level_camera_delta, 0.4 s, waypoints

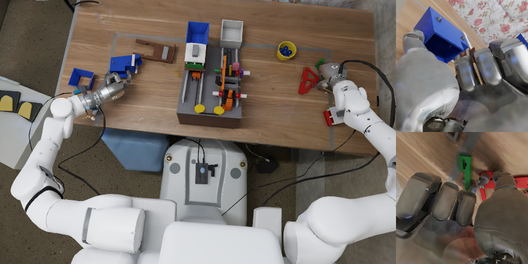R 548 1020 443, 25 97 1, -34 9 -94, 35, tips -63 -138 237, -60 -184 238, -29 -143 139, -8 -144 134, 11 -149 126. L -344 959 459, -3 10 99, 100 -1 3, 61, tips -72 133 222, -73 210 223, -33 153 124, -12 156 120, 8 161 112. Camera 1037, 0 98 20, 100 0 0

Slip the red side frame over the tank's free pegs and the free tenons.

R501503499500500500503t500500500i500500500l500500500 L500500500500500500456r500500500
